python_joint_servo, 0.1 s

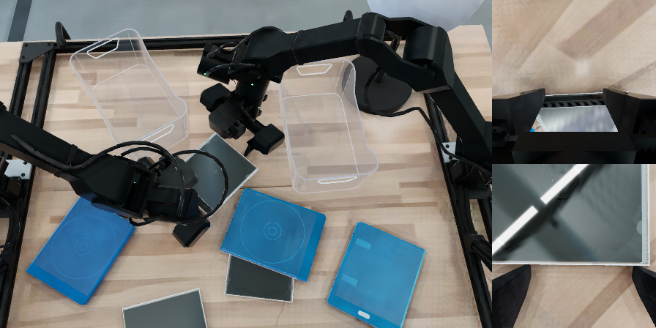R joints -19 134 100 -47 -20 -62, 104 4 13, -27 27 -93, 71 70 0, 74. L joints -14 106 54 -23 -21 -52, -27 108 12, 29 -33 -90, 76 65 1, 68. Camera -309 -14 808, 41 -1 -91, -4 -100 -1
right.servo_j([-0.340, 2.339, 1.745, -0.819, -0.343, -1.085])
right.gripper.move(0.074)
left.servo_j([-0.242, 1.856, 0.951, -0.398, -0.373, -0.904])
left.gripper.move(0.068)

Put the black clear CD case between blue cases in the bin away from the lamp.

right.servo_j([-0.337, 2.340, 1.745, -0.816, -0.351, -1.083])
right.gripper.move(0.072)
left.servo_j([-0.289, 1.846, 0.948, -0.403, -0.482, -0.867])
